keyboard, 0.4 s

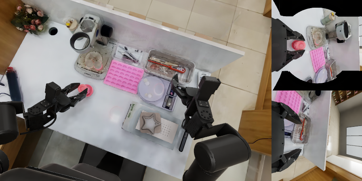R 235 596 166, 13 60 79, 99 1 -16, 108. L -269 696 130, 40 70 59, 83 0 -56, 44. Camera 780, 0 99 17, 100 0 0

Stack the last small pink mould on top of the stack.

L> a1 f4 w1 z17
